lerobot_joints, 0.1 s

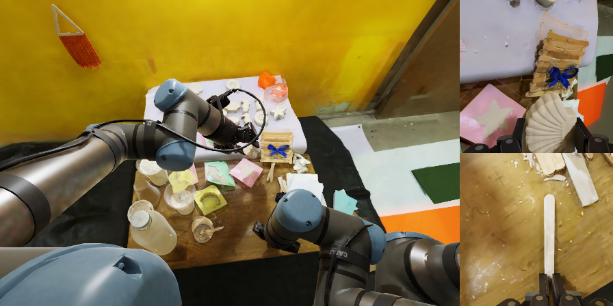R joints -27 -82 -152 -36 91 97, 239 -103 15, 0 0 -100, -56 -83 1, 8. L joints -96 -106 -113 -48 51 -7, 500 -69 134, 0 -64 -77, 0 -77 64, 48. Camera 128 33 732, 52 -6 -85, -11 -99 0
{"right_j1.pos": -27.0, "right_j2.pos": -81.7, "right_j3.pos": -151.8, "right_j4.pos": -35.7, "right_j5.pos": 91.3, "right_j6.pos": 96.9, "right_grip.pos": 9, "left_j1.pos": -96.2, "left_j2.pos": -106.4, "left_j3.pos": -112.9, "left_j4.pos": -47.7, "left_j5.pos": 50.9, "left_j6.pos": -6.8, "left_grip.pos": 54}

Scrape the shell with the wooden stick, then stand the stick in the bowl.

{"right_j1.pos": -26.9, "right_j2.pos": -78.7, "right_j3.pos": -150.6, "right_j4.pos": -39.8, "right_j5.pos": 91.3, "right_j6.pos": 97.0, "right_grip.pos": 9, "left_j1.pos": -96.2, "left_j2.pos": -106.4, "left_j3.pos": -112.9, "left_j4.pos": -47.7, "left_j5.pos": 50.9, "left_j6.pos": -6.8, "left_grip.pos": 9}
